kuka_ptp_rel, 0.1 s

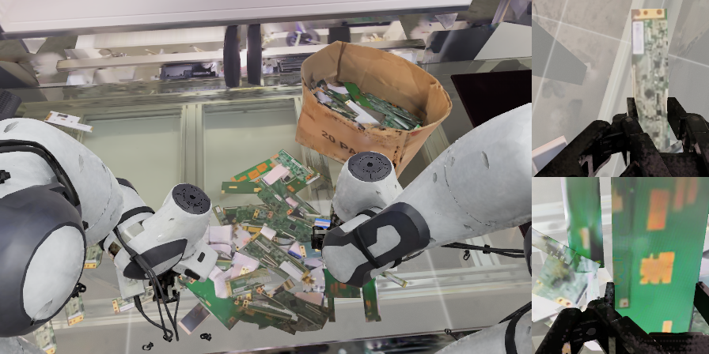R joints 10 -3 17 -167 1 164 30, 303 -157 46, 0 0 -100, 11 99 0, 74. L joints -20 1 1 -166 36 149 18, 260 258 18, -11 37 -92, 96 29 0, 33. Camera -68 42 950, 54 -5 -84, -9 -100 0

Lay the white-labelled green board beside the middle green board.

R: GRIP(33.2)
L: PTP_REL {A1 0.90, A2 -0.70, A3 0.76, A4 -0.87, A5 1.36, A6 0.44, A7 0.32}
L: GRIP(0.1)
